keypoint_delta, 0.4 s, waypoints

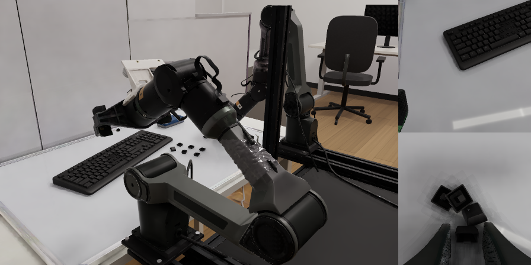R 65 454 1161, -63 76 16, 25 1 97, 24. L -153 227 631, -56 55 62, 76 5 64, 100. Camera 480, 0 36 93, 100 0 0

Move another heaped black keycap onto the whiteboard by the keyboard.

R500498499504500513497500485 L500500500500500500500500500
